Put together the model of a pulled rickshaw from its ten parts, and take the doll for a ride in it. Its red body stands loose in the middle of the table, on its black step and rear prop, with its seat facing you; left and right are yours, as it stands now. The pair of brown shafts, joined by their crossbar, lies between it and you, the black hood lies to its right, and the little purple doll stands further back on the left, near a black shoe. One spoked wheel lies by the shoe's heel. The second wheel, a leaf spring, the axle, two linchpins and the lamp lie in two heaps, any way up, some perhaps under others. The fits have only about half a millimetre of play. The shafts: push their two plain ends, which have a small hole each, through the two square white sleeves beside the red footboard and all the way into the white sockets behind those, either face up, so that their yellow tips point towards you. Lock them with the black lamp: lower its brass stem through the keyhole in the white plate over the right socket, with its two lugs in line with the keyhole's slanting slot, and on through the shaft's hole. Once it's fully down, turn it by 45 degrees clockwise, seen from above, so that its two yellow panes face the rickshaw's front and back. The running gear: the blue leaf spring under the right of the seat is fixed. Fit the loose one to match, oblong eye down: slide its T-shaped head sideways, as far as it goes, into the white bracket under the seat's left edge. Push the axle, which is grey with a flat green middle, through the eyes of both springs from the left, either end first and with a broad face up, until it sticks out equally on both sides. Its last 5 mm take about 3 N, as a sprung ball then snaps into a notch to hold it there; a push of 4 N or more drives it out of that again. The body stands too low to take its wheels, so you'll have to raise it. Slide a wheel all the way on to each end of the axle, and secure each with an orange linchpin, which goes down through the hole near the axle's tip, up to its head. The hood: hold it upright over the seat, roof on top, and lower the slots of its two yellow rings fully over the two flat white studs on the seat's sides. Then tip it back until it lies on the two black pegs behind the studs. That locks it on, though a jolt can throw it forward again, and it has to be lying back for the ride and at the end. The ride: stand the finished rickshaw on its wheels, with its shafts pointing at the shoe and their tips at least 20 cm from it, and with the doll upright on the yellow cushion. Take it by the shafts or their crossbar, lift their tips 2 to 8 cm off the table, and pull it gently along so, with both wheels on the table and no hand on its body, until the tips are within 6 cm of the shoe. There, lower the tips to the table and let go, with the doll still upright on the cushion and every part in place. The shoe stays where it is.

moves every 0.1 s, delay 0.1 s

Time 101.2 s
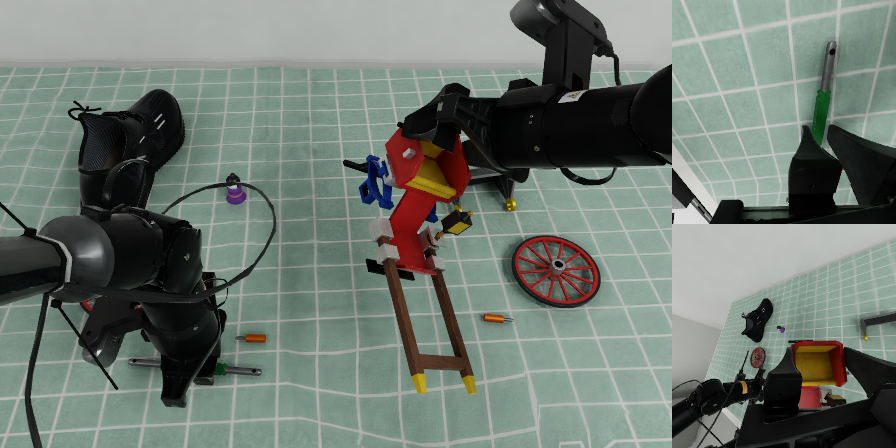C551 R526588349443559558579558519072 L465643312502600497507503600024

L472483495491503487500
R493508510500501497490 L471491495493503483500
R485516521500502495490 L476493495495504481500
R484520524500502494490 L483494496498503484500
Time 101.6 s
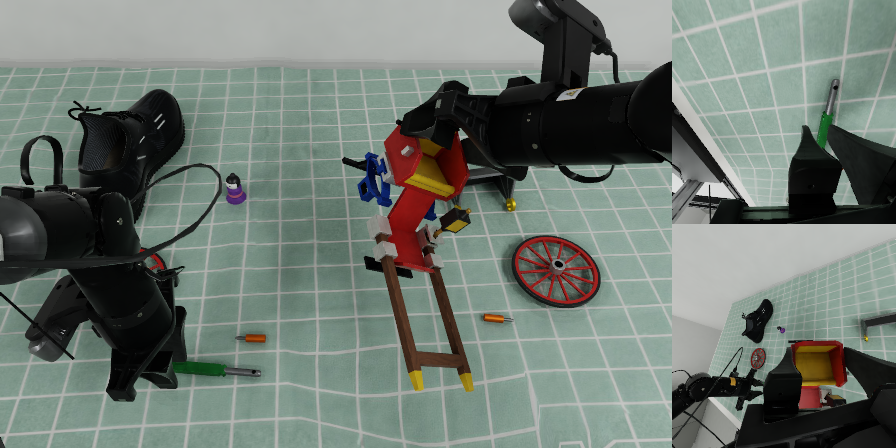C551 R525588350444559559580558518072 L456640310515598486508512599024

R483525526500502493490 L486493498501503484500
R481526527501502493490 L486493500503502483500
R483521524502502494490 L488493501503502485500
R480522524503501494490 L488492503505501485500
